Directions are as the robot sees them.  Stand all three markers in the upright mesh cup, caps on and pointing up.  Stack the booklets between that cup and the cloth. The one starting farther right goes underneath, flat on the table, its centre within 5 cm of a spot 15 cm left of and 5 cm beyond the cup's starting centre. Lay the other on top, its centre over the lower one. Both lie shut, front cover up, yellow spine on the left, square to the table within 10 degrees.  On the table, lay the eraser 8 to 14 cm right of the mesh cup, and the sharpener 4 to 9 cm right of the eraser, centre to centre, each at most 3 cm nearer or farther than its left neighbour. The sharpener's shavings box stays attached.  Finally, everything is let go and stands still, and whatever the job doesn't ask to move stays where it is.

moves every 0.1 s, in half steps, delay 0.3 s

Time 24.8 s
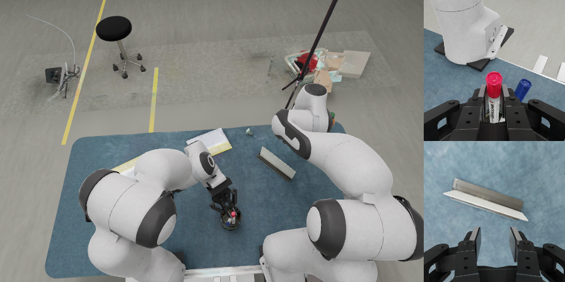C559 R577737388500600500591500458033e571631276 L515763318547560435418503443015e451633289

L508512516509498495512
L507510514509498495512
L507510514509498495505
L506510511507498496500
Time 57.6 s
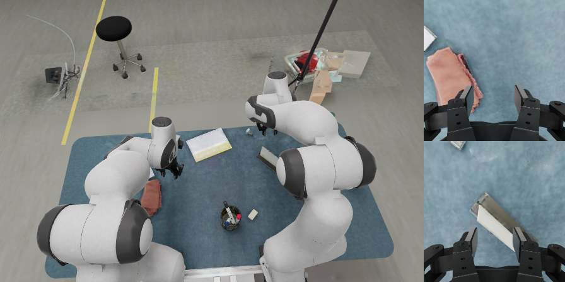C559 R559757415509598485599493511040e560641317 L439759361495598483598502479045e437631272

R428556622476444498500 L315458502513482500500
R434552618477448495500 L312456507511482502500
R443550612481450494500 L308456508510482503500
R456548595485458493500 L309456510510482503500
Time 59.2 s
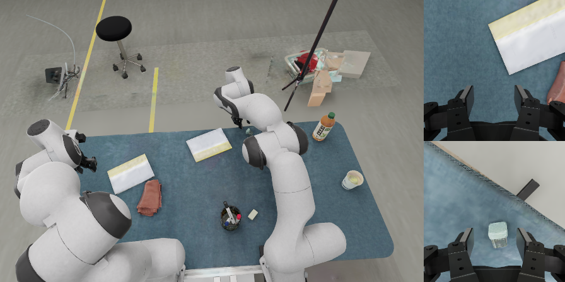C559 R538786446523593471576501564048e547685355 L362741359500600503599499510045e429632270

R503486503 L477502508494500500500
R500494500 L479504507494500500500
L485504505
L493504504
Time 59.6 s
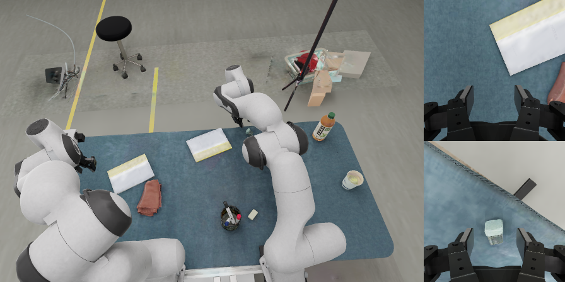C559 R538783447525593472576500565048e547685355 L361741360501600502599499511045e429632272

hold
L505498502
L506496500
L506496498
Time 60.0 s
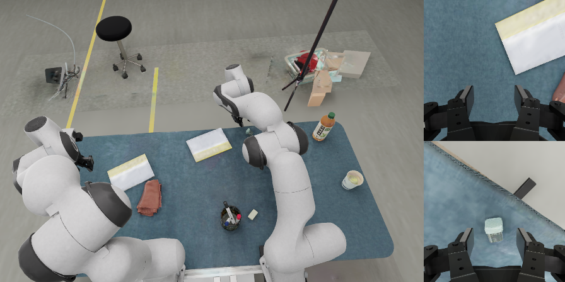C559 R538783447525593471576500565048e547685355 L358742360500600499599500511045e428632276

L505496496
L505496496
L506496498
L506496498
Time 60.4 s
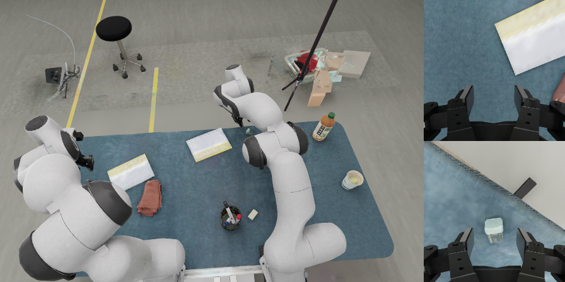C559 R538783447525593471576500565048e547685355 L358742361500600499599500511045e428632276

L506496498
L506496498
L506496498
L506498498
L505500496
L505502496
L503504497
hold
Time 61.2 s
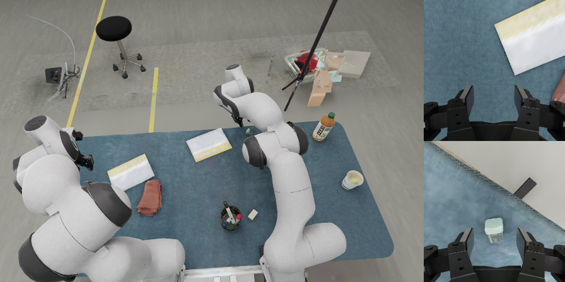C559 R538783447525593471576500565048e547685355 L359741361500600500599500510045e428632276

hold
hold
hold
hold
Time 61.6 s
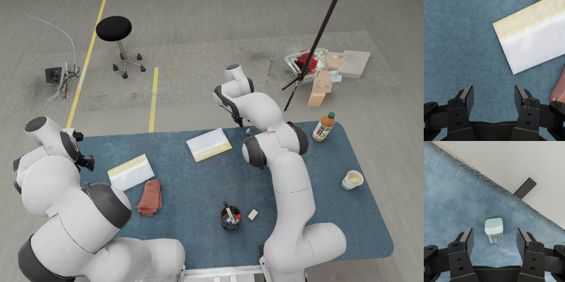C559 R538783447525593471576500565048e547685355 L359742360501600500599499510045e428632275

R504514494500494500500
R509528489500488500500
R511542483500482500500
R513550476500480500500
R512546475500482500500
R512536473500486500500
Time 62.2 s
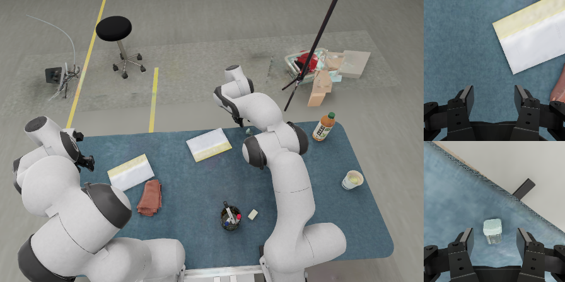C559 R539786447526593473573500569048e547685355 L359742360501600500599499510045e428632275

R509522476500488500500
R507512478500490500500
R506504481501492502500
R506500481
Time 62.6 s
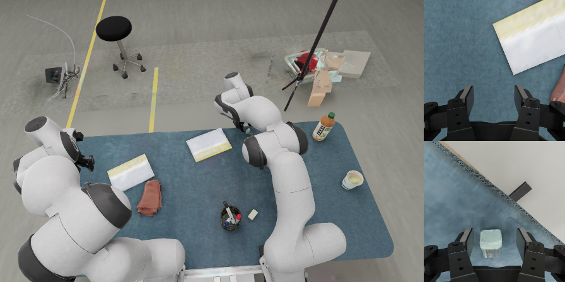C559 R541793445528592475567500574048e547685355 L359742360501600500599499510045e428632275

R506496481
R505492484
R505490484
R506490485
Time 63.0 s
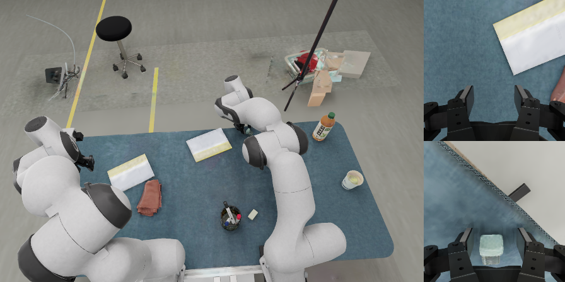C559 R541796445529593476565500576048e547685355 L359742360501600500599499510045e428632275

R506492485
R504492486
R506492485
R504496488
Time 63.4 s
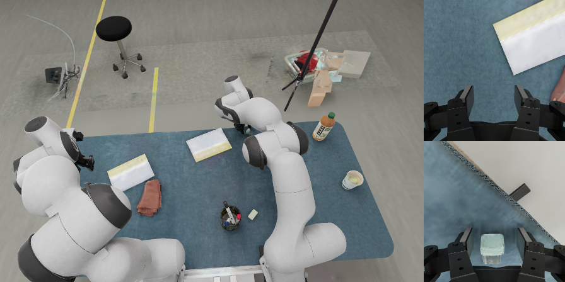C559 R541795444529593476564500577048e547684354 L359742360501600500599499510045e428632275

R503500490500500500460
R502502495500500500460
R500504500500500500460
R501504502500500500467
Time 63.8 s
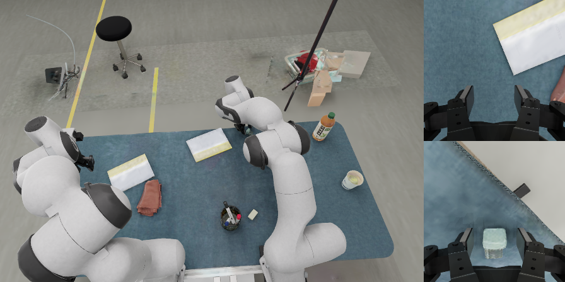C559 R541794443529593476564500577047e548681353 L359742360501600500599499510045e428632275

R499504503500500500475
R499504503500500500475
R499504503500500500475
R499504503
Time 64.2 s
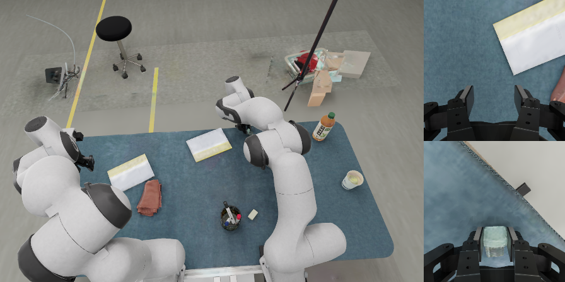C559 R542794442529593476564500577026e548680353 L359742360501600500599499510045e428632275

R499504503
R499504503
R499504503
R499504503
R499504503
R499504503
R499504503
R499504503
R499504503
R499504503
R499504503
R499504503
R499504503
R499504504
R499504503
R499478503
R498454501
R497424467500508500490
R495396430499514498490
R493402374497526499490
R490418324496534499490
R491440288496538499490
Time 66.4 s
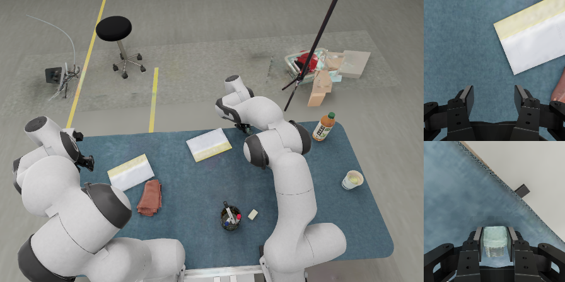C559 R541791443528593477565499576026e548677351 L359742360501600500599500511045e428632275

R490458273498540501490
R497468269499542503490
R503470268501542504490
R513470272501544504490
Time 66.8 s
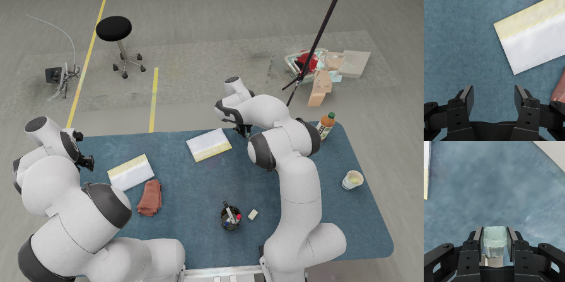C559 R538783423526592472575499566026e550662342 L359742360501600500599500511045e428632275

R520468275501544504490
R532468278501544504490
R539468281503544503490
R550470286503546503490
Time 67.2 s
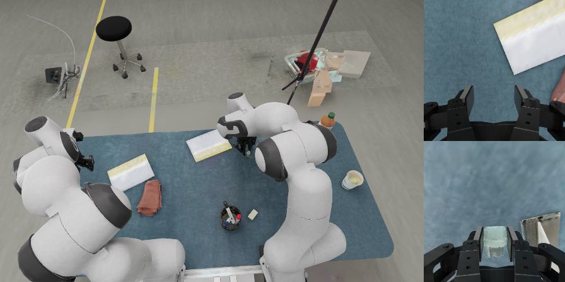C559 R539783395521592467586499551026e553648328 L359742360500600500599500511045e428632275

R557472290504546505490
R562472299504546505490
R563474307506544504490
R554486329506540504490
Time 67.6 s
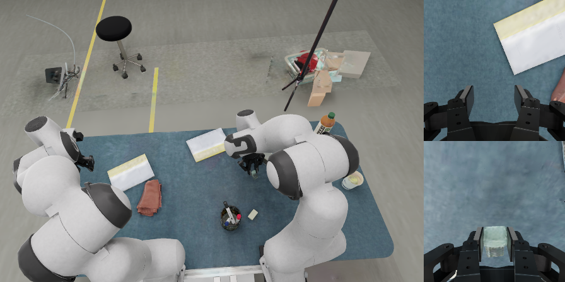C559 R544782368515592463594499535026e557638312 L359742360500600500599500511045e428632275

R541498349506536504490
R528518383506528506490
R517534408504524505490
R508542436504520505490
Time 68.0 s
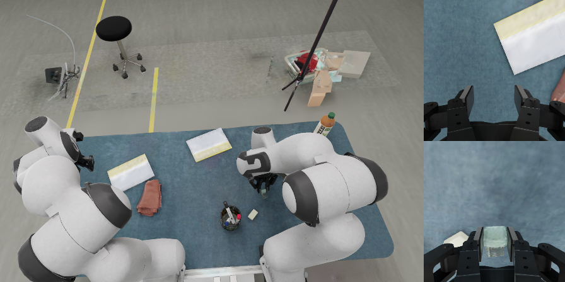C559 R553781346510592462598498520026e562633297 L359742360500600500599500511045e428632275

R503544453501516504490
R500542464499514504490
R500542470497512503490
R499538473497512503490
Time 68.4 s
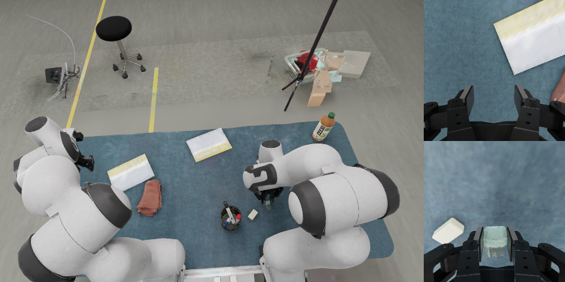C559 R556786338507593464599498515026e564632293 L359742360500600500599500511045e428632275

R500532475497512503490
R500526475497510503490
R500520477497510503490
R499514479497510503490
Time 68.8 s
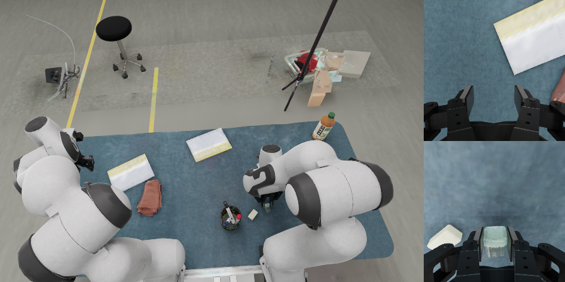C559 R556791337506593464599499514026e563633297 L359742360500600500599500511045e428632275

R499510479497510503490
R500506481497508503490
R498504482497508503490
R499502484497508503521
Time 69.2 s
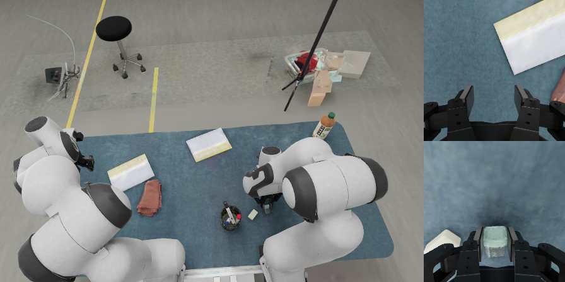C559 R556793336506593464599499513026e562633300 L359742360500600500599500511045e428632275

R499502484497508503521
R501502483499506503521
R501502485499504503515
R500502487
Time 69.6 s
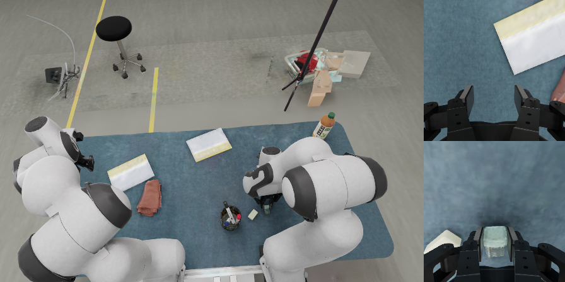C559 R555793336505593463599499511032e562633301 L359742360500600500599500511045e428632275

R499500490
R499500496
hold
hold
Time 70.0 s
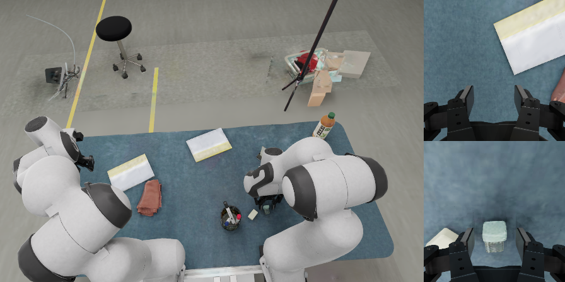C559 R556794334503592462600500509046e562634301 L359742360500600500599500511045e428632275

hold
hold
hold
hold
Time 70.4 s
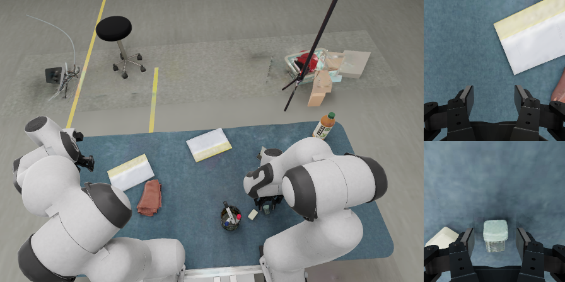C559 R556794334503593463600500509046e562633301 L359742360500600500599500511045e428632275

hold
hold
hold
hold
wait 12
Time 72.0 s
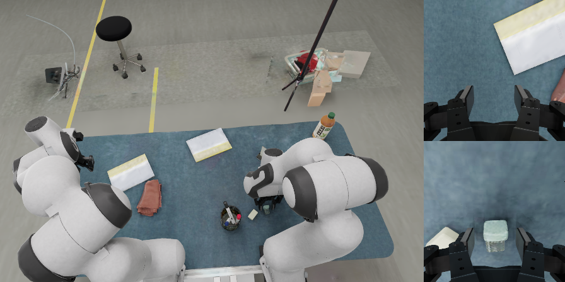C559 R556793334503593463600500509046e562633300 L359742360500600500599500511045e428632275

R500500500500500500460
R500500500500500500460
R500500500500500500460
R500500500500500500469
R499500498499500498475
R499500498499500498475
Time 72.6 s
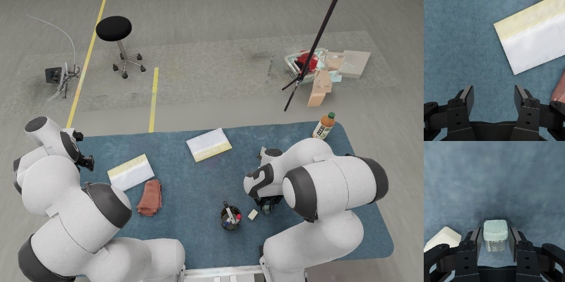C559 R556793334503593463600500509025e562633300 L359742360500600500599500511045e428632275

R500500500499500498475
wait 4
R501500491
R504500482
R505500477
R505500473
R506500479
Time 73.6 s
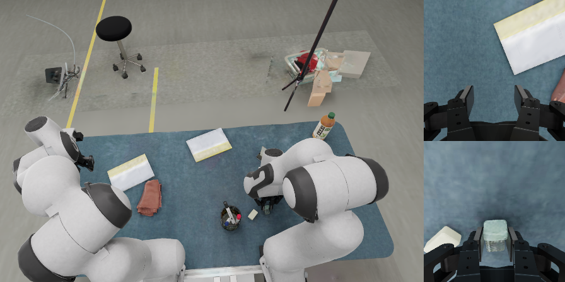C559 R556793334503593463600500509025e563633300 L359742360500600500599500511045e428632275

R504500486
R504500492
R503500497
R502500499502500499517
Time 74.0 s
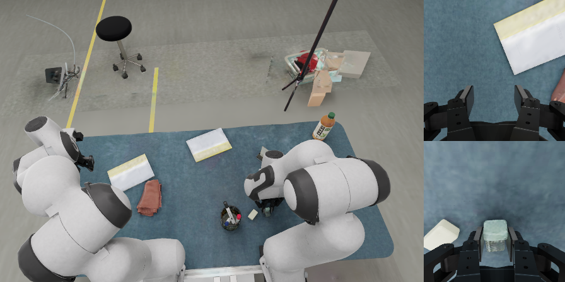C559 R556793331503592462600500509025e563633299 L359742360500600500599500511045e428632275

R502500499502500499517
R502500499502500499517
R503500501502500499512
hold
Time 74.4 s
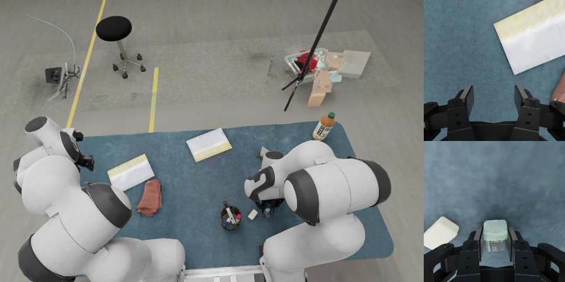C559 R556793330503592462600500509030e563633298 L359742360500600500599500511045e428632275

hold
hold
hold
hold
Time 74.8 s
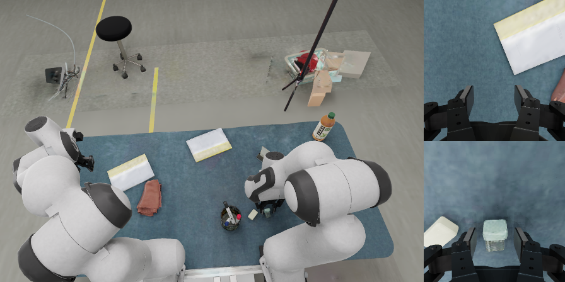C559 R556793330503593463600500509042e563633297 L359742360500600500599500511045e428632275

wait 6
R498476501
R498454501
R480428528503496501500
R462410557507494502500
R435428600514492504507
R413452629516490505507
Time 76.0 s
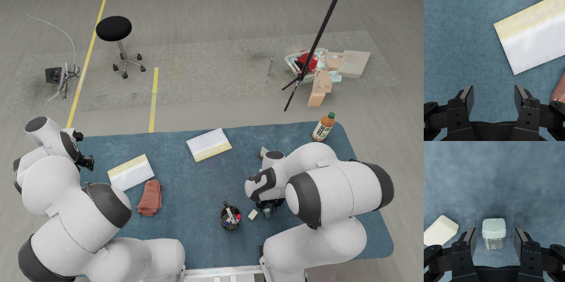C559 R556790331504593463600500510042e564632293 L359742360500600500599500511045e428632275

R399480642515488506511
R389502646511488507505
R385520651509490508509
R382534655509490508505
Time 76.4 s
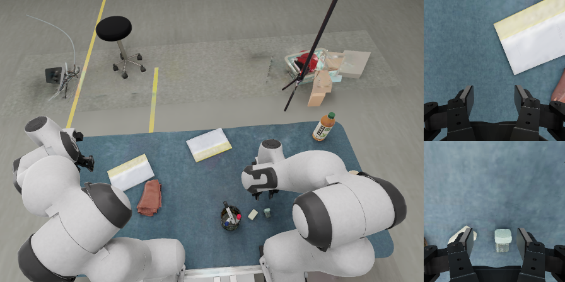C559 R548779347504597475599500515049e564631288 L359742360500600500599500511045e428632275

R379542658509490508509
R379544660509490508500
R379542660509490508509
R380540662511490507500
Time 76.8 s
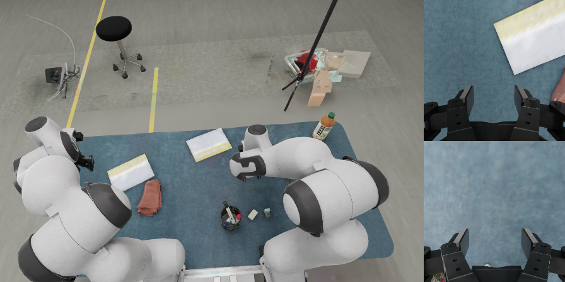C559 R535777369503599486598500522058e560633298 L359742360500600500599500511045e428632275

R382538663513488506508
R385538664514488504500
R384538662514488504508
R383540665514488504505
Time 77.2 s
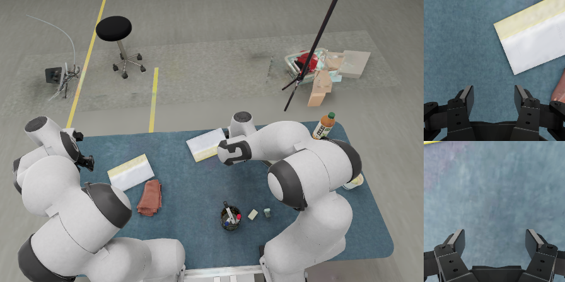C559 R521778389500600493597502526067e554638311 L359742360500600500599500511045e428632275

R383542665514488504509
R381544665515488506505
R387546657514488504508
R392548647514488504500
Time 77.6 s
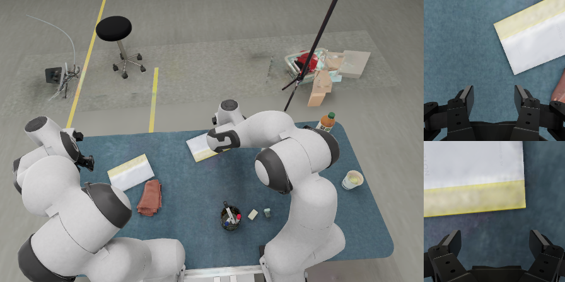C559 R506778414497600505594501533075e548647325 L359742360500600500599500511045e428632275

R405556625511490502505
R417562604509492501500
R435570577504492501500
R449574555
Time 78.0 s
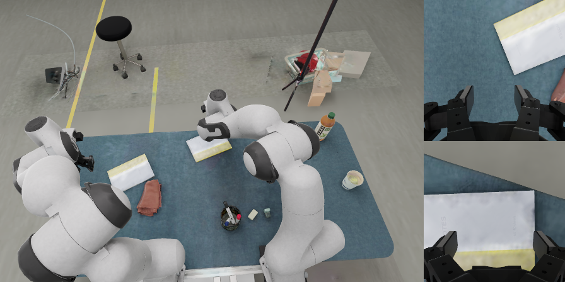C559 R493780435494599514593500538083e542658336 L359742360500600500599500511045e428632275

R464570536
R470566523
R475552515
R476540510
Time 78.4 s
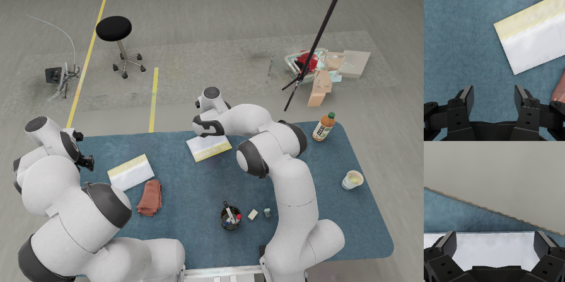C559 R487785444493598517592500539084e539667342 L359742360500600500599500511045e428632275

R477532508
R479530505
R480530503
R479532501
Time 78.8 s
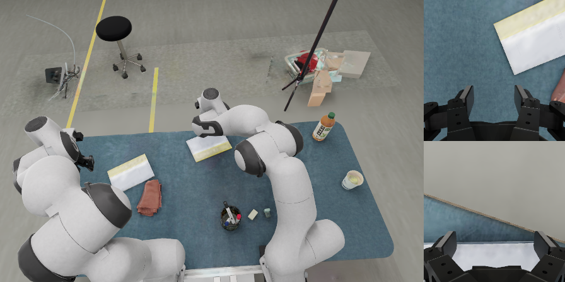C559 R487788446493598517592500539084e538670344 L359742360500600500599500511045e428632275

R482530502
R488522502
R495512504
R503500503
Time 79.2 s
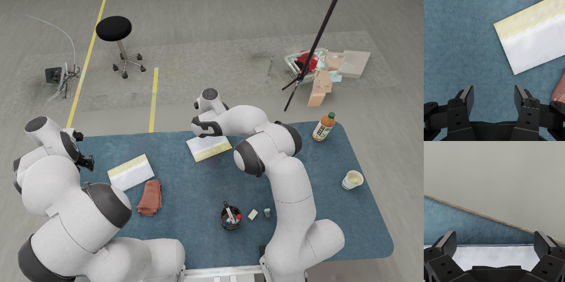C559 R485790446493598516592500540084e537672345 L359742360500600500599500511045e428632275

R507494502
R506490498
R502492495
R502494493
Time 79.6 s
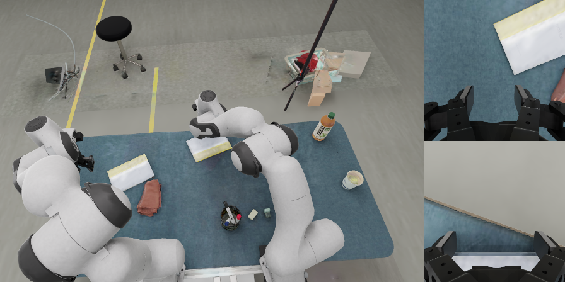C559 R484793447493598516591500541084e536675346 L359742360500600500599500511045e428632275

R501496491
R501496491
R501496491
R502496493
R502496493
R502496493
R502498493
R502500493
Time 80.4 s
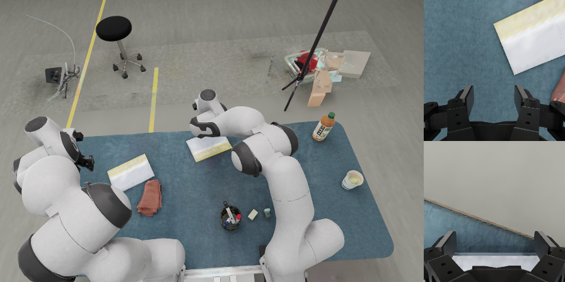C559 R484792447493599516591499541084e536674346 L359742360500600500599500511045e428632275

R500500494
hold
hold
hold
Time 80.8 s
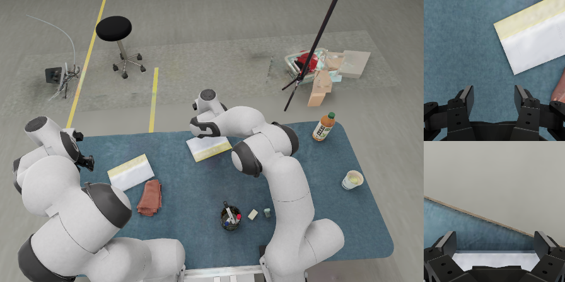C559 R484792446494599515591499541084e536674346 L359742360500600500599500511045e428632275

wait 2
R498514501
R498528501
R498536501
R496540506
R495540510
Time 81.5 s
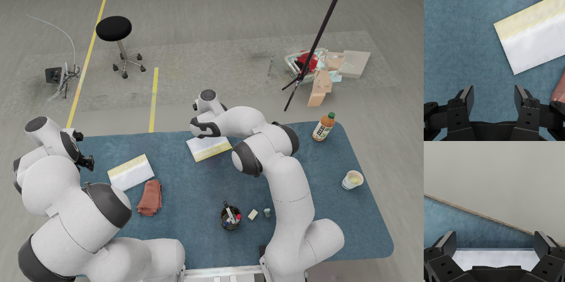C559 R485792445494599515591499541084e536674346 L359742360500600500599500511045e428632275

R494538513
R493530515
R493522515
R493516517
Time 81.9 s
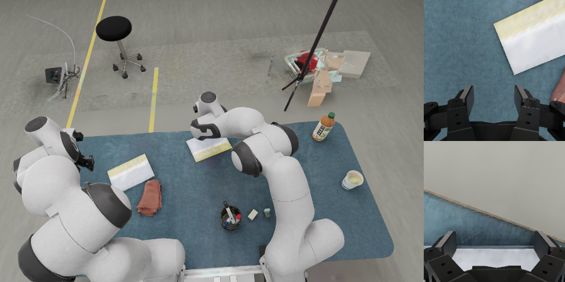C559 R485796444494599514591500541084e536674346 L359742360500600500599500511045e428632275

R493514517
R493514517
R493514517
R493514515
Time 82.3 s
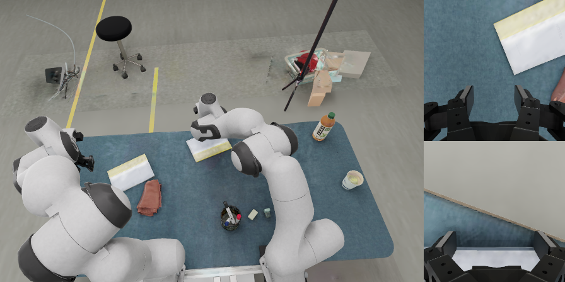C559 R485797444494599514591500541084e536675346 L359742360500600500599500511045e428632275

R494512515
R496508512
R497502510
R498500507
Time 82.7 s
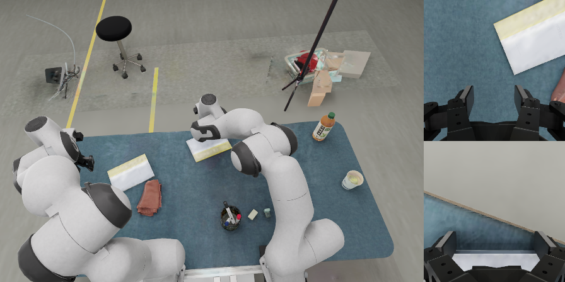C559 R484798445493599515591500541084e536676347 L359742360500600500599500511045e428632275

hold
hold
hold
hold
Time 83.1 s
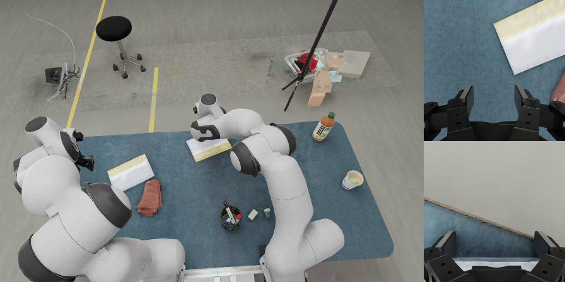C559 R484798446493598516591500541084e536677347 L359742360500600500599500511045e428632275

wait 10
R505508490
R509510484
R521510474500508500500
R533510466500516500500
R549510452500528500500
R565508436499534498500
R581508415497542497500
